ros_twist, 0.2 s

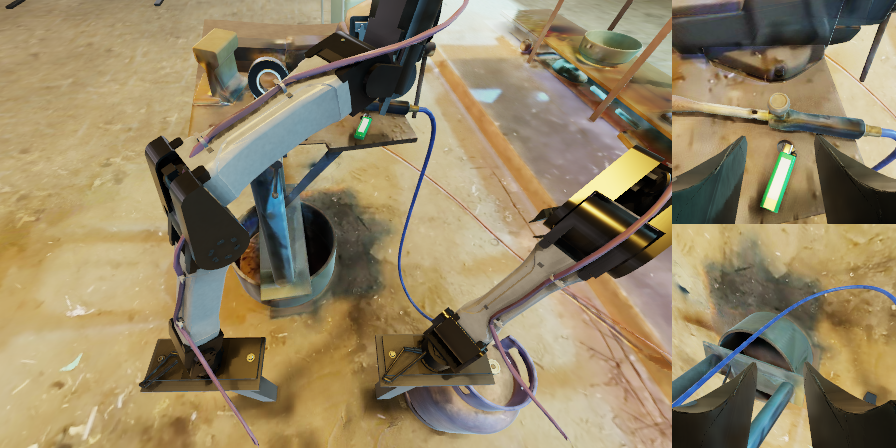R 281 -547 774, 46 -14 -87, -88 -15 -44, 34. L 428 -102 1095, 98 1 -21, 1 -100 -1, 50. Camera -113 -20 1352, 58 -2 -81, -2 -100 1

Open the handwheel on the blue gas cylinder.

right_twist: {linear: {x: -0.261, y: 0.005, z: -0.170}, angular: {x: 0.14, y: 0.40, z: -0.38}}
right_gripper: {position: 0.035}
left_twist: {linear: {x: 0.000, y: 0.000, z: 0.000}, angular: {x: 0.00, y: 0.00, z: 0.00}}
left_gripper: {position: 0.051}
